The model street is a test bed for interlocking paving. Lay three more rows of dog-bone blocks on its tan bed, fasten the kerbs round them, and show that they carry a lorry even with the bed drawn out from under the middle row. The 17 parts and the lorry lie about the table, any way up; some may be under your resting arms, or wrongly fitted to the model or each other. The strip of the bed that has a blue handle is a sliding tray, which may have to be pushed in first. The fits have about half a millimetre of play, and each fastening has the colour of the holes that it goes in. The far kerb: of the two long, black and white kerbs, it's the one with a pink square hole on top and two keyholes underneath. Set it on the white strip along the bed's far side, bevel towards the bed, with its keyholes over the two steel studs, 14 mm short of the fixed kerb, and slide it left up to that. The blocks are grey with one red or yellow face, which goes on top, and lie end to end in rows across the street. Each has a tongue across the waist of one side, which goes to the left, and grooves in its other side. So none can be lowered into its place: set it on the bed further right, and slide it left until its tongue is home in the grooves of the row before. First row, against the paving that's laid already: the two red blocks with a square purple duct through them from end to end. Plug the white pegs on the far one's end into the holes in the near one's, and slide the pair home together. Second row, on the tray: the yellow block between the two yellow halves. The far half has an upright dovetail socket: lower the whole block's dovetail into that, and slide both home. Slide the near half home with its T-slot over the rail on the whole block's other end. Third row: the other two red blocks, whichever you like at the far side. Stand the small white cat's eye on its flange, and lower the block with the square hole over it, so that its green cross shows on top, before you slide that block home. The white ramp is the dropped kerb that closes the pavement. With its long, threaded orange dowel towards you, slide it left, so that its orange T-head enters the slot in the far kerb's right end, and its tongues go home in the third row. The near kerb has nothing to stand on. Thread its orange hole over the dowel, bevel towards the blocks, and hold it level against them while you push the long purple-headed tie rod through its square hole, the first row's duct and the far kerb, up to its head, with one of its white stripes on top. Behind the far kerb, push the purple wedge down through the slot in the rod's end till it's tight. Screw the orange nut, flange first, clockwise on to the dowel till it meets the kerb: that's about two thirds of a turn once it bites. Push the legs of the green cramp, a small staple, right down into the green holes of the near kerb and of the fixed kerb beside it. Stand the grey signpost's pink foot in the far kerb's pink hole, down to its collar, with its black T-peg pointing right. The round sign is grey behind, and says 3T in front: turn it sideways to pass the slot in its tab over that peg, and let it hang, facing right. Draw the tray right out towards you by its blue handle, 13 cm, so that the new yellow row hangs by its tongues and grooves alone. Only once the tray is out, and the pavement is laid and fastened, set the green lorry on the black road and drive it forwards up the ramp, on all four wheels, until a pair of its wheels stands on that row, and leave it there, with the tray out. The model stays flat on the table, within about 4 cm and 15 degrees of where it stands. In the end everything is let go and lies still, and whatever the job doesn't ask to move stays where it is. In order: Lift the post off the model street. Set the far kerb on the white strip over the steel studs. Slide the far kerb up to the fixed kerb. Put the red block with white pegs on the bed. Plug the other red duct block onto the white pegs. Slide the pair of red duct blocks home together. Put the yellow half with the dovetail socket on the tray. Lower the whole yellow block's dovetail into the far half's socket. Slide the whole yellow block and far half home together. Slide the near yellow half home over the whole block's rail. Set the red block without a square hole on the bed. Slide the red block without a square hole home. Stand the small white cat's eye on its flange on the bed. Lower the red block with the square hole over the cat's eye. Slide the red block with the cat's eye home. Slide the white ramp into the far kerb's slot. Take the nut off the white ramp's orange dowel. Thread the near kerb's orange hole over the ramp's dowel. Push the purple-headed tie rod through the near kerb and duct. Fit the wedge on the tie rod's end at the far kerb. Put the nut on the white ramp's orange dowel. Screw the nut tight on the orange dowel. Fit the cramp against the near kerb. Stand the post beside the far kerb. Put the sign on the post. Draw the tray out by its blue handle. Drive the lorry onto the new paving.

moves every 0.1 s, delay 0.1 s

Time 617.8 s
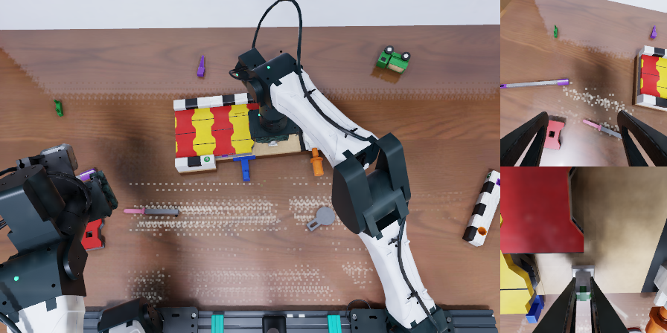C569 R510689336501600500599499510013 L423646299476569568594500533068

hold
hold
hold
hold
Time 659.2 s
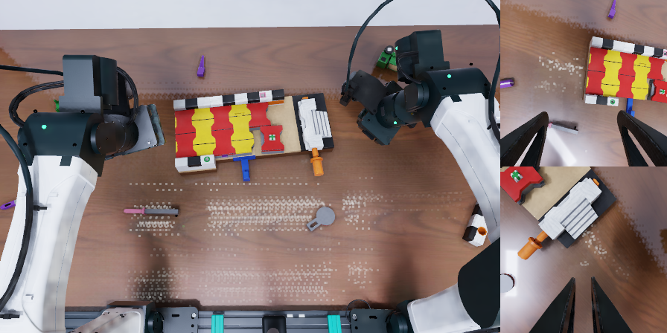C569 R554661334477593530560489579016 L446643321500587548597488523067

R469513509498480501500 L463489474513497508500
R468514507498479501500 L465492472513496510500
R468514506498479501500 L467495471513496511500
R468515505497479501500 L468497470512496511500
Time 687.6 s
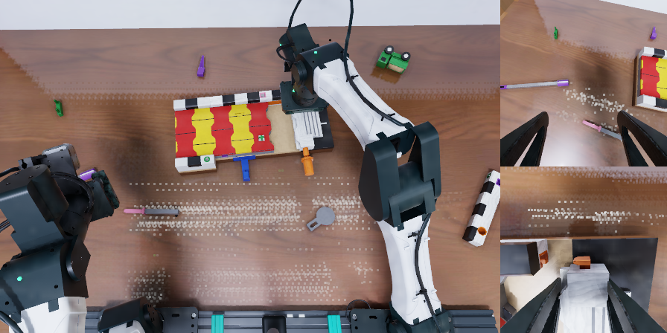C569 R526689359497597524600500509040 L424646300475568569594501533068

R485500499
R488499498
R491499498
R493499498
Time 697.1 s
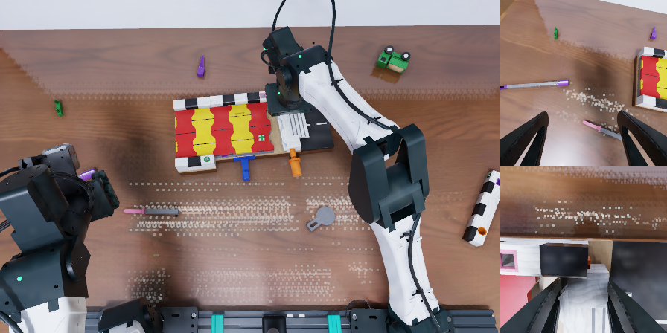C569 R518689358493597525599504513040 L424646300475568569594501533068

R496500500500504498500
R496500501500503498500
R496500501500503497500
R496500502501503498500
R497500502501503498500
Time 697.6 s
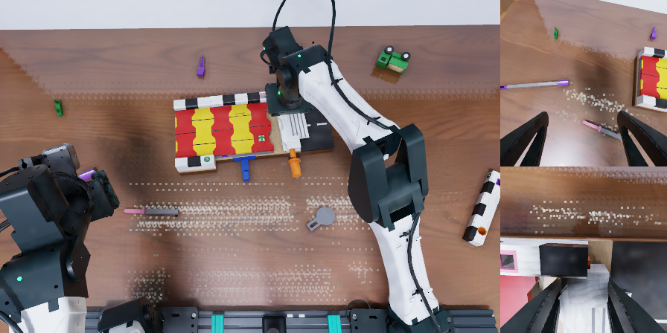C569 R518689358494597524599503513040 L424646300475568569594501533068

R497500502501503498500
R497500502501503498500
R497500502501503498500
R497500502501503498500
R497500502501503498500
R498500502501503498500
R498500502502501498500
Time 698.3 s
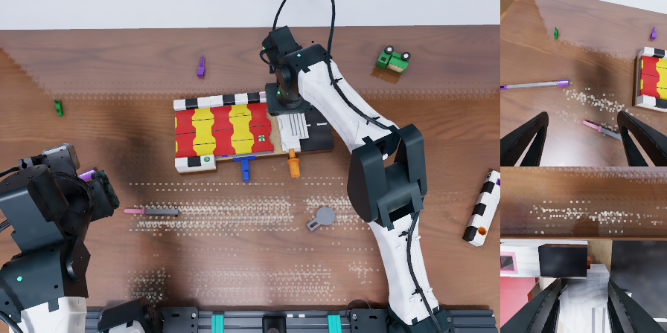C569 R518689358494597524599503511040 L424646300475568569594501533068

R498500502
R497500502
R497500502
R496500502
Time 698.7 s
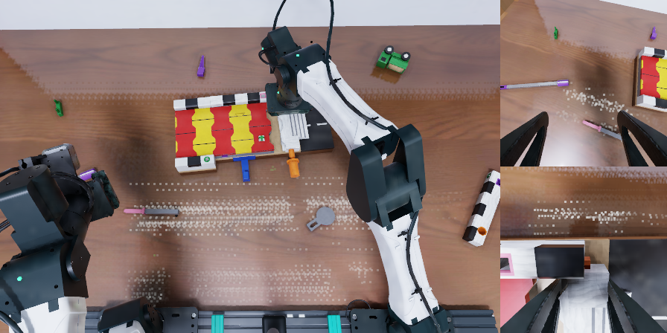C569 R518689358496597524600502509040 L424646300475568569594501533068

R496500502
R496500502501499500514
R496500502501499500514
R495499504502499500508
R494498505
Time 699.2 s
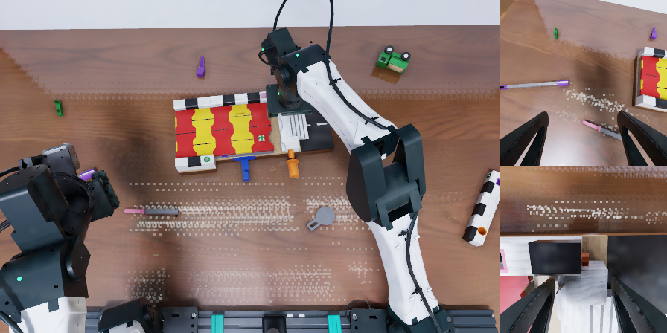C569 R519690357497597522600501509053 L424646300475568569594501533068

R494498505
R493498505503499501500
R494483505503499501500
R494469505
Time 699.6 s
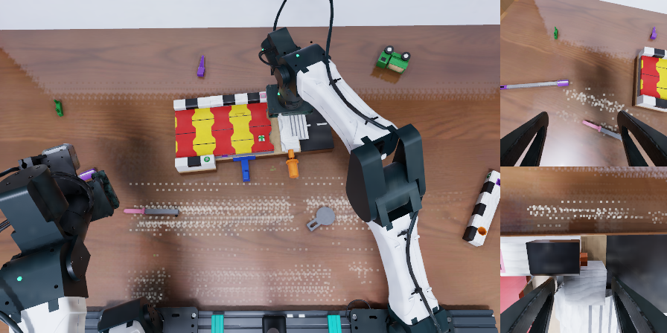C569 R519690357498598522600500509053 L424646300475568569594501533068

R494456508504497502500
R493451513506496503500
R495465512505488503535
R497483510503480503535
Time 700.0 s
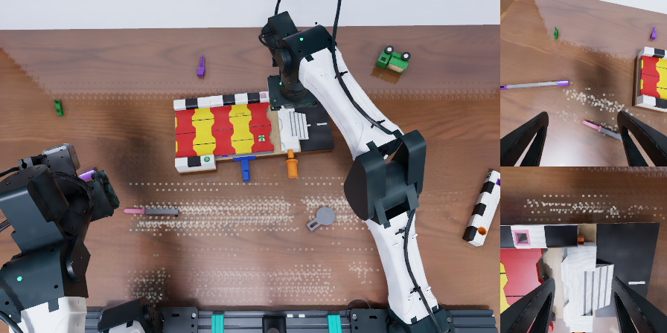C569 R520678355499598519600499510062 L424646300475568569594501533068

R498497504500474502516
R500500503500471503500
R501499503500469504500
R501499500500468504500
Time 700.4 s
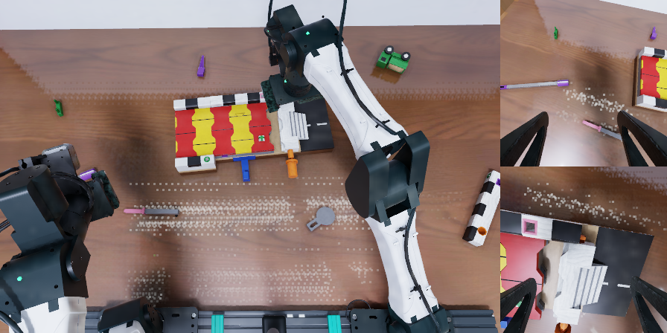C569 R522678355497599516595498530088 L424646300475568569594501533068

R500495500501468505500
R499494498502468505500
R498489500503467507500
R498485500504467508500
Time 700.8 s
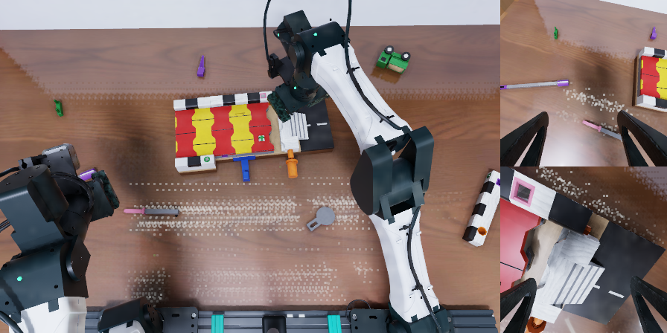C569 R524682353493599508584501555088 L424646300475568569594501533068

R498481501506467509500
R499482498506468509500
R498478499507468510500
R497473501509468511500
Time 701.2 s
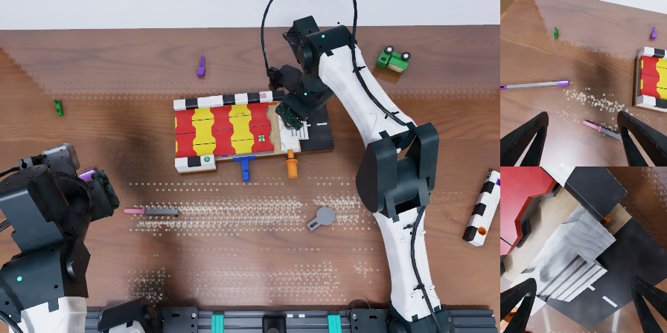C569 R527686350488599501565507575088 L424646300475568569594501533068

R497472502510467512500
R497473501510467513500
R496475501510468513500
R496475501511468513500
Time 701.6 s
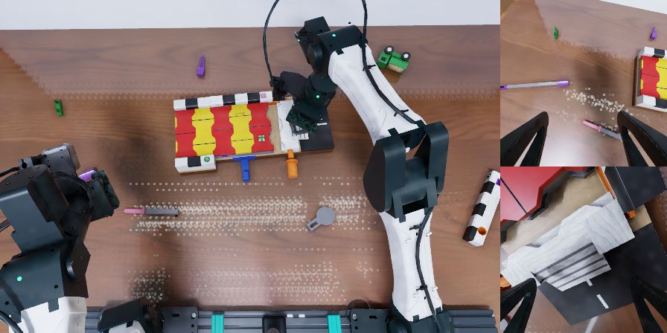C569 R529685348482598496542511590088 L424646300475568569594501533068

R494475502511476511500
R494474503511476512500
R495473502512475513500
R497474501512472514500
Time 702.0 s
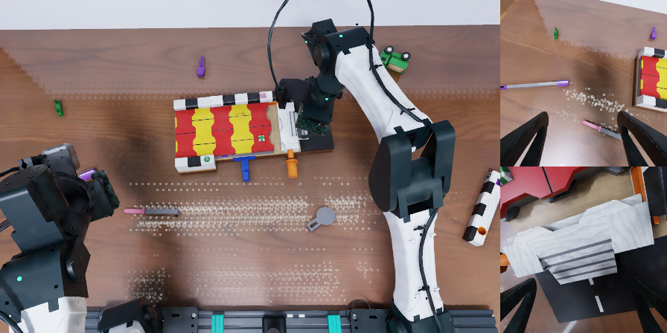C569 R530686347477597493519512597088 L424646300475568569594501533068

R498474501513471514500
R495474503512478513500
R493474505511485510500
R491474506510491509500
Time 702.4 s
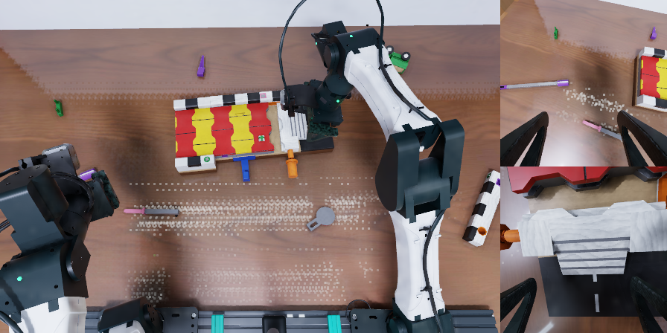C569 R531686345472595490497510599088 L424646300475568569594501533068

R492475506509494508500
R492475506509495507500
R493475507509496507500
R493475507509497507500
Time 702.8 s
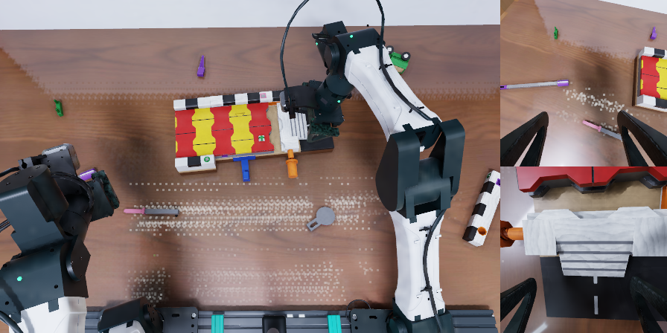C569 R531686345471595489493509599088 L424646300475568569594501533068

R493475507509497507500
R493475507508497507500
R493475508508497507500
R492475508509497507500
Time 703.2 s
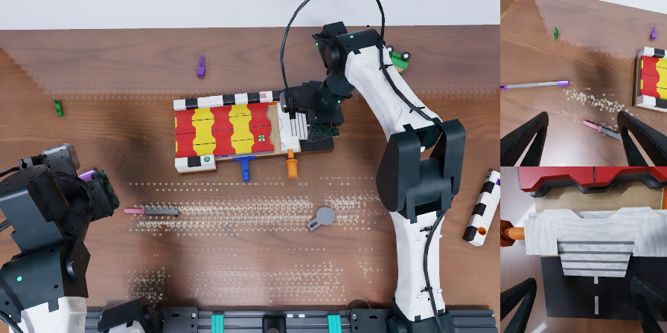C569 R531686345471595489493509599088 L424646300475568569594501533068

R492475509509498507500
R493475508508498507500
R500500500500500500500
hold
R499499502
R498499505
R498499505
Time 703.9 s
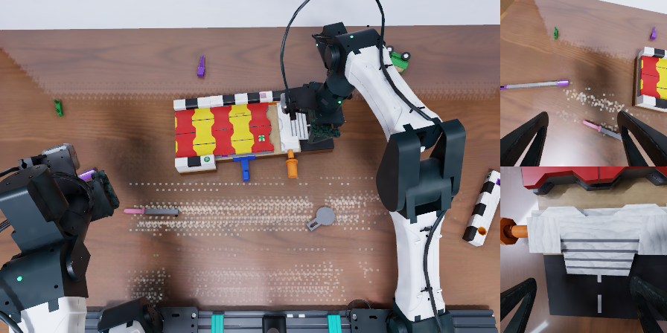C569 R532686344472595488493510599088 L424646300475568569594501533068

R498499505502500502500
R494501507504499504500
R492503510506498505500
R491505510507498506500
R492502507505498505500
R491498506505498506500
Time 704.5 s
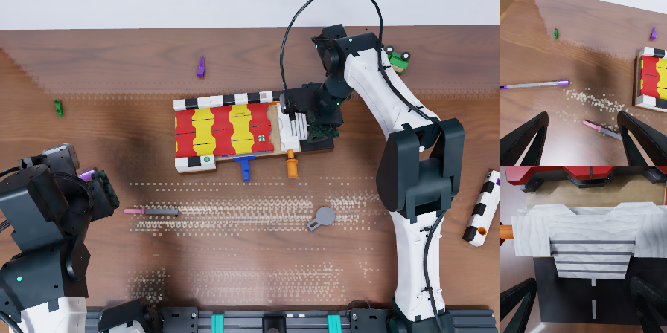C569 R531688345472595490493508599088 L424646300475568569594501533068

R490497509507498507500
R489498510508497508500
R488495508507497508500
R491494505505497507500
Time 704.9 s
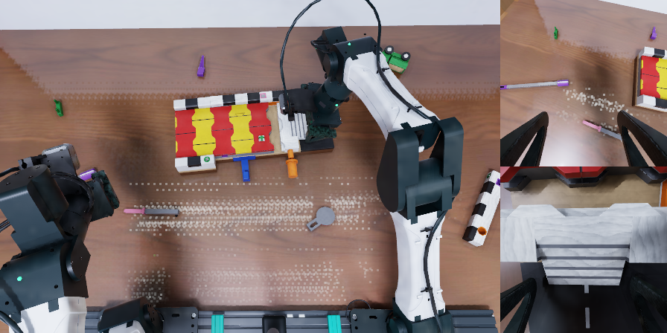C569 R530690347470595494493504600088 L424646300475568569594501533068

R492494503504497506500
R493494502504497505500
R493494502504497505500
R493494502504497505500
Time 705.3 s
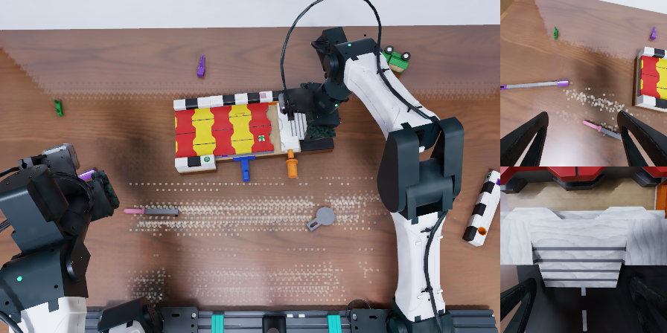C569 R530690348469595495493503600088 L424646300475568569594501533068

R493494502503497505500
R493494502503497505500
R493494502503497505500
R493494503503497505500
R493494502503497505500
R493494503503497505500
R493493503503497505500
R493494503504497505500
R493493504504497505500
R493494502503497505500
R493494502503497505500
R493494502503497505500
R493494503503497505500
R493494503503497505500
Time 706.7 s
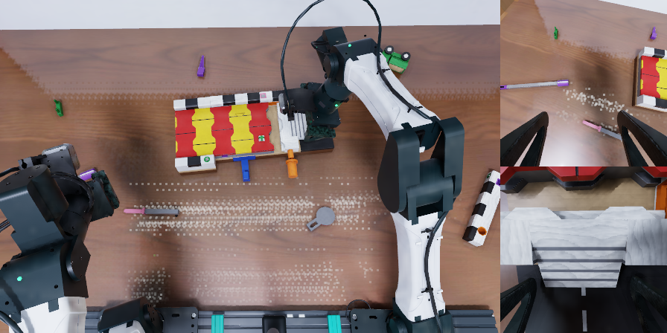C569 R530690348468595495493502600088 L424646300475568569594501533068

R494494502503498504500
R495494503503498504500
R495494503503498504500
R495494503503498504500
R495494503503498504500
R495494503503498504500
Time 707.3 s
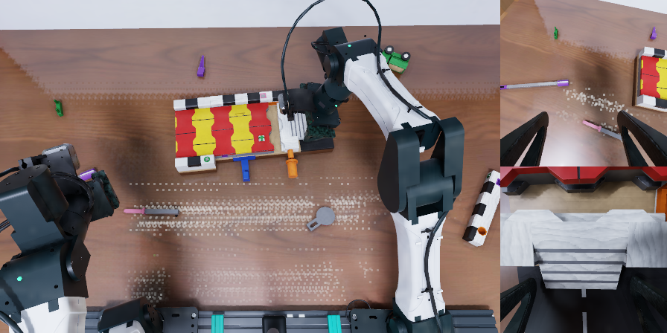C569 R529690348467594495492502600088 L424646300475568569594501533068

R496494502503498503500
R497494501502499502500
R498494501
R499494501
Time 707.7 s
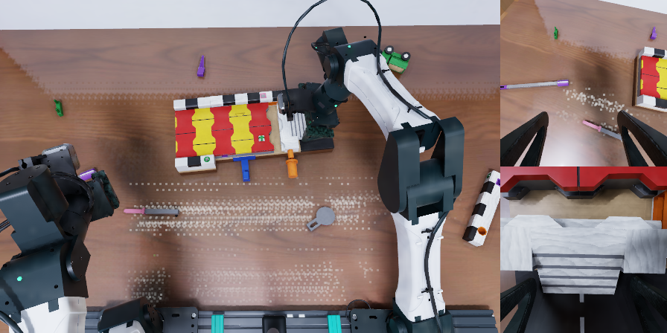C569 R528690348465594496490501600088 L424646300475568569594501533068

R499494501
R500494502
R500494502
R500494502
R500494502
R500494502
R496494501
R492494500
R490494500
R487494500
R485494500
R485494500
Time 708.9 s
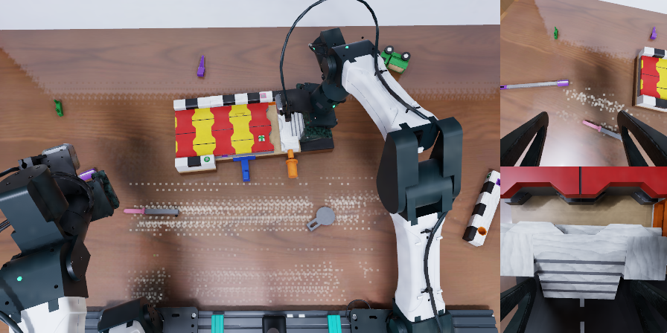C569 R527690348465593496489501599088 L424646300475568569594501533068

R486494501
R486494502
R486494503
R484494503
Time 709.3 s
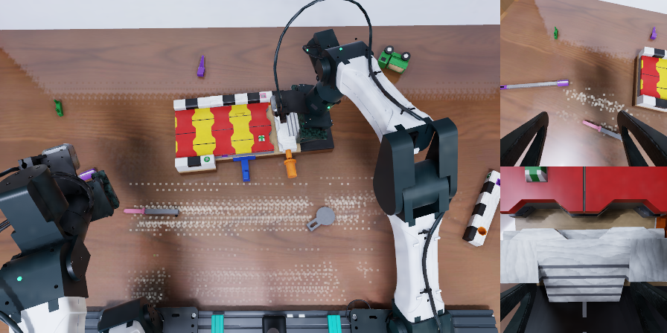C569 R524690347465593495489501599088 L424646300475568569594501533068

R483494503
R483493504
R485494505
R485494506
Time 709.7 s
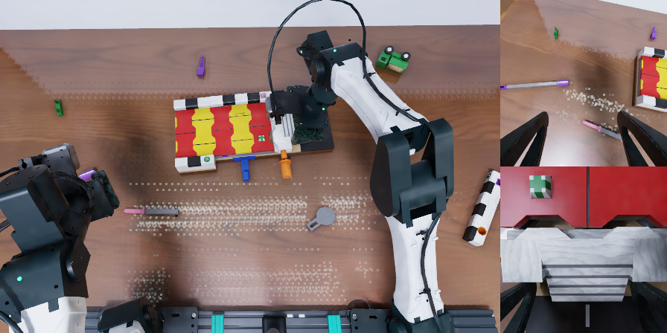C569 R522690346465594495489502599088 L424646300475568569594501533068

R485494506
R487495506
R489496506
R491497506
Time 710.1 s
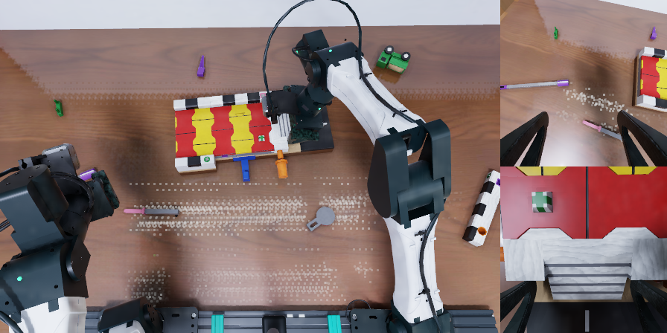C569 R520689346465594495490501599088 L424646300475568569594501533068

R491497506
R491497506
R491497506
R492498504
R492501501
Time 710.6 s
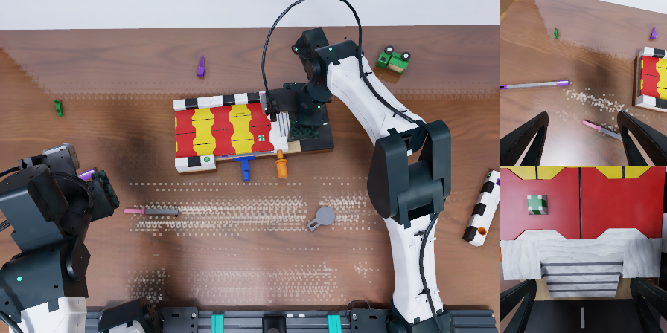C569 R520688347466594498491499600088 L424646300475568569594501533068

R493502499
R493503499
R493503499
R493503499
R493503499
R493503499
R493503499
R493503499
R493503499
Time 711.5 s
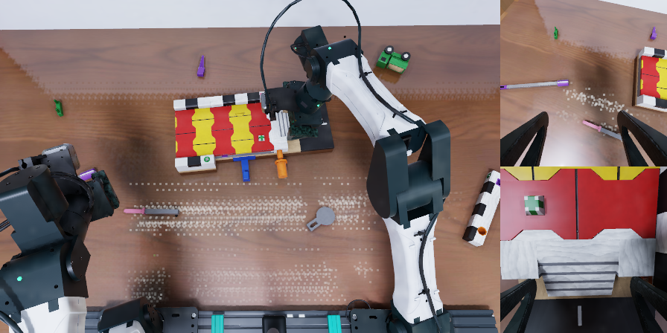C569 R519688348466594499491498600088 L424646300475568569594501533068

R493503498
R493503497
R493502497
R494502497
R498502498
R502502498
R504502499
R506502499
R508501499
R511501499
R514501500
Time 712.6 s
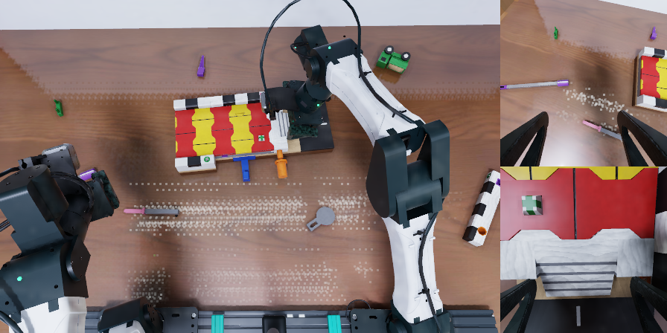C569 R519688348466594499491498600088 L424646300475568569594501533068

R515501500
R514502499
R513502499
R513502499
